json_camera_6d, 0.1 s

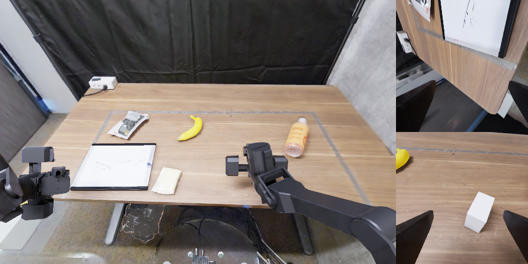R 186 91 654, 8 -24 97, 100 -2 -8, 86. L -439 132 557, -24 -1 97, -1 100 0, 86. Camera 629, -1 -68 -73
{"right": {"position": [0.186, 0.091, 0.654], "rotation": [-0.037, -0.970, -0.241, 0.996, -0.017, -0.084], "gripper": 0.086}, "left": {"position": [-0.439, 0.132, 0.557], "rotation": [0.972, 0.013, 0.235, -0.015, 1.000, 0.004], "gripper": 0.086}}

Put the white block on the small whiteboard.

{"right": {"position": [0.213, 0.101, 0.651], "rotation": [0.066, -0.964, -0.257, 0.991, 0.094, -0.097], "gripper": 0.086}, "left": {"position": [-0.439, 0.132, 0.557], "rotation": [0.972, 0.013, 0.235, -0.015, 1.000, 0.004], "gripper": 0.086}}
